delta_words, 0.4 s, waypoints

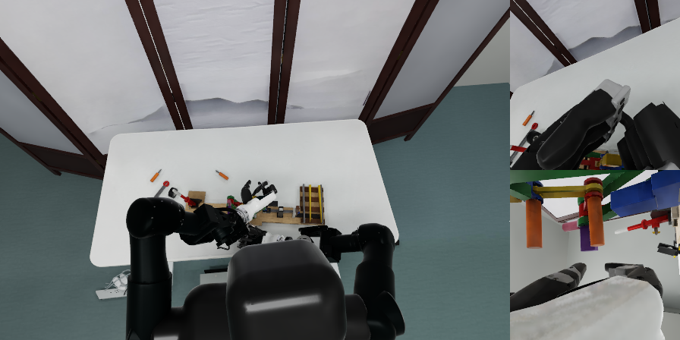R -73 1046 337, -73 -43 53, -51 86 0, 20, tips -18 142 185, -14 179 189, -25 143 149, -46 148 144, -68 151 138. L -6 934 446, -30 47 83, 88 46 5, 29, tips 44 118 189, 44 186 194, 49 130 149, 69 135 140, 89 138 130. Camera 1143, 0 88 47, 100 0 0

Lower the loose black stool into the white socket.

R away 1 tipaway 0 open 7t500500500i500500500m500500500 L left 132 down 27 away 83 tipnear 15 ccw 22 tipright 7 open 6t500501500i500499500
